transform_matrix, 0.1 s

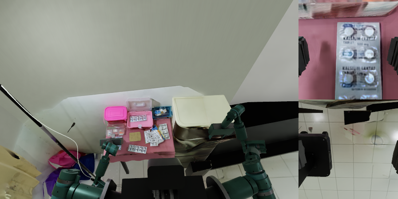R 377 -444 143, 2 0 -100, 1 -100 0, 80. L 433 318 43, 52 -2 -86, -1 -100 2, 75. Camera -126 46 1221, 63 -1 -77, -4 -100 -2
right matrix: 1.000 0.010 0.021 0.377 0.010 -1.000 0.001 -0.444 0.021 -0.001 -1.000 0.143; gripper: 0.080
left matrix: 0.855 -0.010 0.518 0.433 0.001 -1.000 -0.021 0.318 0.518 0.018 -0.855 0.043; gripper: 0.075

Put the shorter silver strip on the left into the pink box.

right matrix: 1.000 0.010 0.022 0.377 0.010 -1.000 0.001 -0.444 0.022 -0.001 -1.000 0.143
left matrix: 0.908 -0.017 0.418 0.434 -0.011 -1.000 -0.016 0.315 0.419 0.010 -0.908 0.041; gripper: 0.074
